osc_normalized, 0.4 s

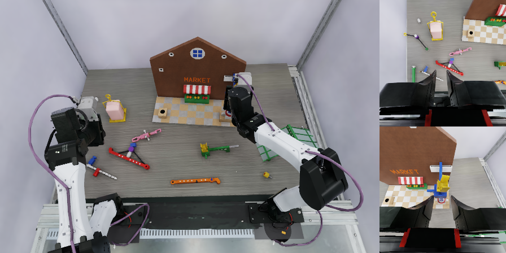R 409 -167 203, 94 -10 -34, -10 -99 0, 46. L 240 338 236, 76 -1 -65, 0 -100 1, 26. Camera -162 7 966, 50 1 -87, -1 -100 -2

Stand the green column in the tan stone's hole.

[0.000, -0.001, 0.002, -0.006, -0.003, 0.000, -0.08, 0.000, 0.000, 0.000, 0.000, 0.000, 0.000, 0.39]
